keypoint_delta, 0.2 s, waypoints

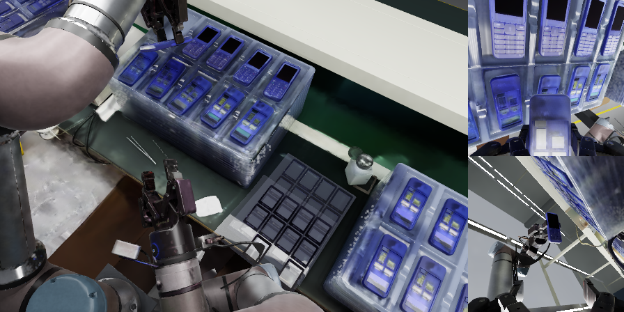R -144 532 257, -24 -26 93, -68 73 4, 77. L -150 533 589, 16 79 -59, 78 -47 -42, 52. Camera 834, 0 88 47, 100 0 0

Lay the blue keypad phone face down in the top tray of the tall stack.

R500499500497506502504499500 L503501571453567589513514563
